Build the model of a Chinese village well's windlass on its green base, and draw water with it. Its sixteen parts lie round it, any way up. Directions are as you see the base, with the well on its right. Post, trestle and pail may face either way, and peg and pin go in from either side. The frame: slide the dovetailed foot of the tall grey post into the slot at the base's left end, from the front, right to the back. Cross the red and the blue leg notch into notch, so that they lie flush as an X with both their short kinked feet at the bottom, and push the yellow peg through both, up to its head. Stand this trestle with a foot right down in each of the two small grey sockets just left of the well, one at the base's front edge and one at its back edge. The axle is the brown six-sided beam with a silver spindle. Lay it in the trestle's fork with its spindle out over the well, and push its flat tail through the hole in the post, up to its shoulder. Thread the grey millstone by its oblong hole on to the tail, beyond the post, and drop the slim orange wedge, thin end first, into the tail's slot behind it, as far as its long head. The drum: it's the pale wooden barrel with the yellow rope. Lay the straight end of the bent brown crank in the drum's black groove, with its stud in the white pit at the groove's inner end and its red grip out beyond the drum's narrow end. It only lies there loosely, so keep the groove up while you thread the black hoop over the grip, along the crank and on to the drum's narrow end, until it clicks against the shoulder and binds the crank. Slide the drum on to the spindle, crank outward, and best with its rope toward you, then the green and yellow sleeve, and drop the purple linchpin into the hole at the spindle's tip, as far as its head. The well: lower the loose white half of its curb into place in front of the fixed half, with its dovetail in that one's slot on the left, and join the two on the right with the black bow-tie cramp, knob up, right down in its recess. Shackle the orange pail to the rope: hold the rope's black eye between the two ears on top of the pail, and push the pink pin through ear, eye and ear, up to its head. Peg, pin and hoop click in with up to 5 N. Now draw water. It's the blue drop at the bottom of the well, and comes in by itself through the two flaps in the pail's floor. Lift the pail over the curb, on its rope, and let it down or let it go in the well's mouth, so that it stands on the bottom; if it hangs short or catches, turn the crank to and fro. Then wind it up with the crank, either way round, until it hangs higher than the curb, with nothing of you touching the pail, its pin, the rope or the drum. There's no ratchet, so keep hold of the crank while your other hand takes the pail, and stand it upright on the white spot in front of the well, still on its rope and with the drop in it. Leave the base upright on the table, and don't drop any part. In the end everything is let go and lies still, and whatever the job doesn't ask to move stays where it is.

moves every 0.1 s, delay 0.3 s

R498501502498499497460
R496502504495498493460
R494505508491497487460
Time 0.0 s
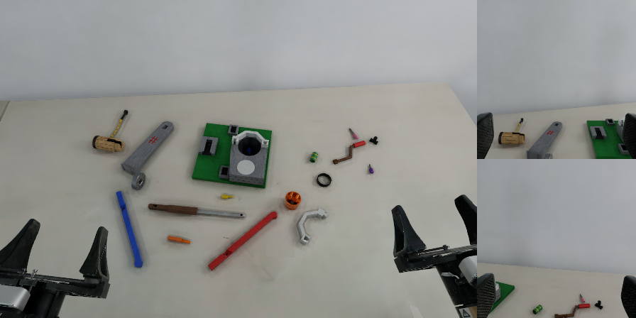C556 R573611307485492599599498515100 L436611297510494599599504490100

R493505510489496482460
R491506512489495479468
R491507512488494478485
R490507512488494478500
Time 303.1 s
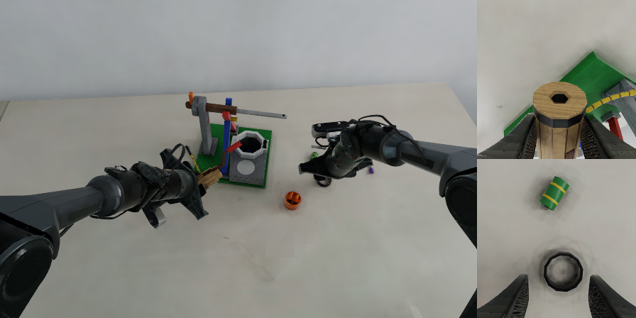C556 R554670356498596528599499511048 L476660345532581549448471581036

R503501500
R503501500
R502501500
hold
hold
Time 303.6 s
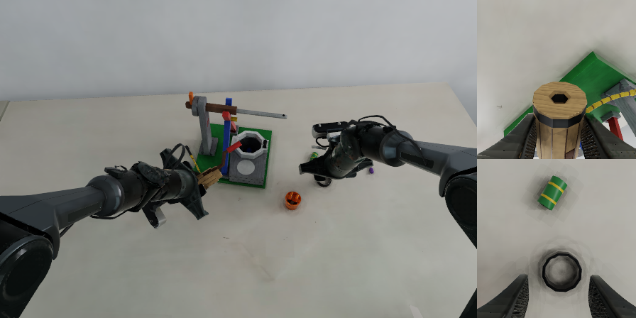C556 R554670356498596528599499510048 L476660345532581549448471581036

hold
R500506501499501500500
R501510502
R501512503500502500500
R500508504
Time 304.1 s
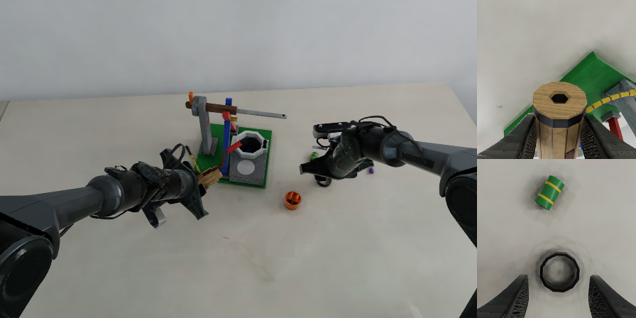C556 R554671356499596528600499509048 L476660345532581549448471581036

R500506504
R500507503
R500508503
R499509503
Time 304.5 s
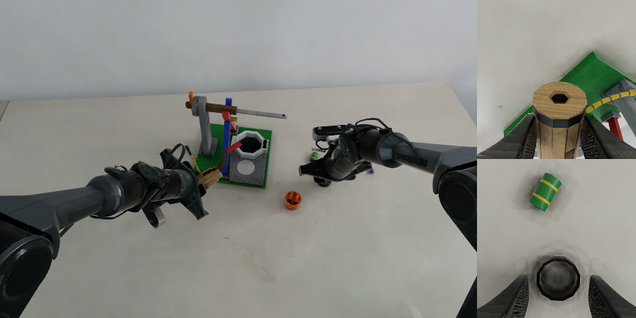C556 R555674356499596528600499508048 L476660345532581549448471581036

R499507503
R499504502
R499501502
R499500502
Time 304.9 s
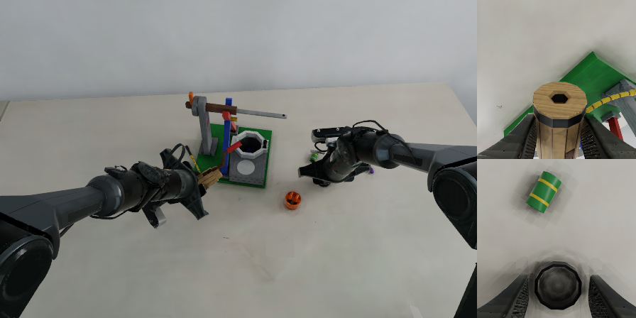C556 R555677357499596528600499508048 L476660345532581549448471581036

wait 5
R500499502
hold
hold
hold
hold
R500500500500500500476
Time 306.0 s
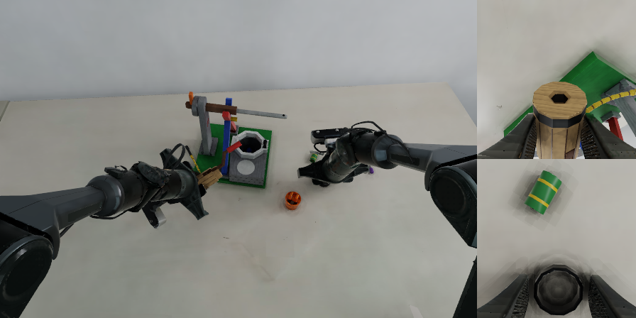C556 R555677357499596528600499507048 L476660345532581549448471581036

R500500500500500500476
R500500500499500500488
R500500500500500500489
R500500499499500500489
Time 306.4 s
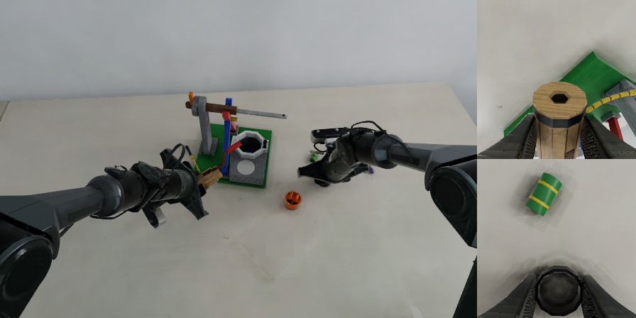C556 R555677357499596528600499507036 L476660345532581549448471581036

R501500498499501500489
hold
hold
hold
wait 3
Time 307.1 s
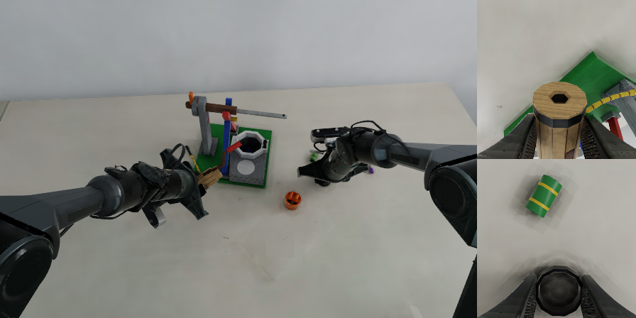C556 R555677357499596528600499507036 L476660345532581549448471581036

R499489500 L495494499500503500490
R498478501500499500490 L491487498501507499490
R494466504504498500490 L486481494501511499490
R490457507509496501490 L482476492503514500490
R490462507509496501490 L484480493502511500490
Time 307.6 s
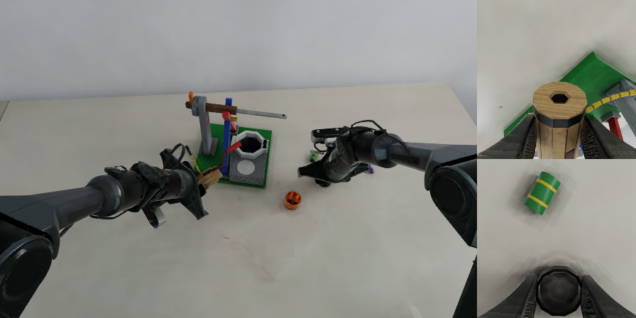C556 R555676357500596526600498507035 L475660344533581548450472582036

R483464509513494502490 L483480490503513500490
R477465510517492502490 L481479487503514500490
R480473508515492502490 L484482489503512500490
R476476507517491503490 L484481487503512501490
